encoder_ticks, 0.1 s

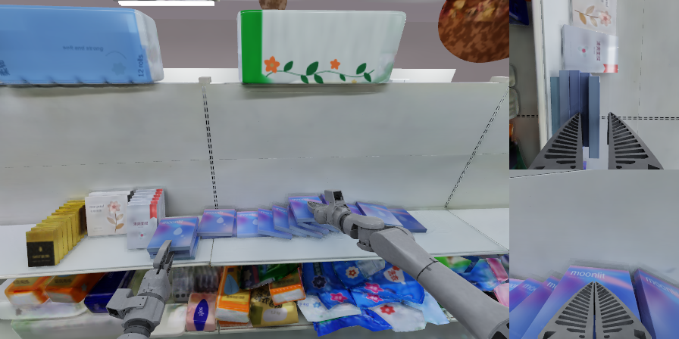R joints -57 -37 -22 -90 42 -22 -4, 613 -230 105, 90 23 -38, 24 -97 -2, 0. L joints 102 28 13 -106 -117 -21 -21, 391 304 88, 100 6 -4, 4 1 100, 44. Base. Camera -110 25 649, 89 -2 -46, -2 -100 0
1399,1624,1802,1023,2521,1800,2008,0,3207,2371,2192,840,720,1803,1808,44,0,0,2048

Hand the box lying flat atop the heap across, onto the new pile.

1402,1636,1792,1054,2507,1832,2017,0,3222,2372,2189,832,720,1803,1800,46,0,0,2048
